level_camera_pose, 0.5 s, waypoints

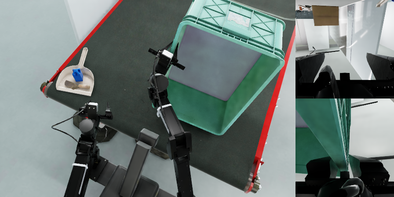R 119 797 772, 48 -54 70, -87 -20 44, 19. L -235 1100 662, 14 3 99, -99 1 14, 84. Camera 1329, 0 85 53, 100 0 0
R530699443548446570413480544019 L441775415514503599401501514084

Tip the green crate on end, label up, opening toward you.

R527701446543447573410485542000 L441775415514503599401501514085
